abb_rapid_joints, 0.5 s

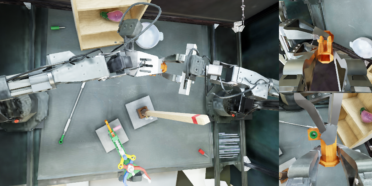R joints -16 -13 18 2 28 -11, 118 -14 293, 20 80 -57, 98 -16 13, 27. L joints 15 -10 13 2 32 -72, 121 8 309, 22 -78 -58, 20 62 -76, 26. Camera -4 200 850, 6 -26 -96, -1 -97 26
T_ROB_R: MoveAbsJ [-16.2,-13.0,18.0,2.1,28.4,-10.6], vmax, fine, tool0;
T_ROB_R: g_MoveTo 26.5;
T_ROB_L: MoveAbsJ [15.4,-10.1,12.9,1.9,32.5,-71.5], vmax, fine, tool0;
T_ROB_L: g_MoveTo 26.3;

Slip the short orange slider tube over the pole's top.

T_ROB_R: MoveAbsJ [-16.2,-13.0,18.0,2.0,28.4,-10.6], vmax, fine, tool0;
T_ROB_R: g_MoveTo 14.3;
T_ROB_L: MoveAbsJ [15.4,-11.0,13.1,1.8,33.2,-71.5], vmax, fine, tool0;
T_ROB_L: g_MoveTo 37.9;
